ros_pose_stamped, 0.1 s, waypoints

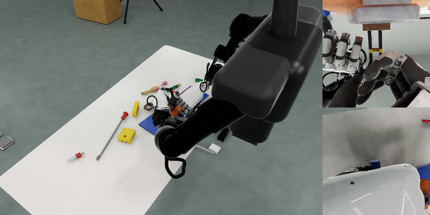R 290 -8 21, -11 34 -94, 23 92 31, 18, tips -36 126 220, -31 161 204, -40 120 158, -60 125 150, -80 130 142. L 374 -15 128, -7 -100 4, 100 -7 4, 39, tips 36 117 224, 31 172 207, 41 123 159, 61 128 151, 82 134 144. Camera -118 796 841, 43 -62 -65, -82 -57 0
right_pose: {position: {x: 0.2895, y: -0.0078, z: 0.0214}, orientation: {x: -0.104, y: -0.978, z: -0.164, w: 0.074}}
right_gripper: {position: 0.0176}
right_thumb: {thumb_x: -0.0361, thumb_y: 0.1261, thumb_z: 0.2196}
right_index: {index_x: -0.0311, index_y: 0.1605, index_z: 0.2043}
right_middle: {middle_x: -0.0395, middle_y: 0.1199, middle_z: 0.1585}
right_ring: {ring_x: -0.0601, ring_y: 0.1249, ring_z: 0.1500}
right_little: {little_x: -0.0801, little_y: 0.1300, little_z: 0.1421}
left_pose: {position: {x: 0.3741, y: -0.0155, z: 0.1277}, orientation: {x: 0.516, y: 0.462, z: -0.518, w: 0.501}}
left_gripper: {position: 0.0387}
left_thumb: {thumb_x: 0.0360, thumb_y: 0.1167, thumb_z: 0.2243}
left_index: {index_x: 0.0307, index_y: 0.1721, index_z: 0.2072}
left_middle: {middle_x: 0.0409, middle_y: 0.1226, middle_z: 0.1590}
left_ring: {ring_x: 0.0613, ring_y: 0.1277, ring_z: 0.1509}
left_little: {little_x: 0.0817, little_y: 0.1344, little_z: 0.1444}

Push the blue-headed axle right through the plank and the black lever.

right_pose: {position: {x: 0.2893, y: -0.0075, z: 0.0218}, orientation: {x: -0.106, y: -0.977, z: -0.170, w: 0.069}}
right_gripper: {position: 0.0240}
right_thumb: {thumb_x: -0.0361, thumb_y: 0.1258, thumb_z: 0.2197}
right_index: {index_x: -0.0311, index_y: 0.1597, index_z: 0.2042}
left_pose: {position: {x: 0.3743, y: -0.0153, z: 0.1276}, orientation: {x: 0.514, y: 0.465, z: -0.522, w: 0.498}}
left_gripper: {position: 0.0000}
left_thumb: {thumb_x: 0.0360, thumb_y: 0.1164, thumb_z: 0.2244}
left_index: {index_x: 0.0309, index_y: 0.1712, index_z: 0.2073}
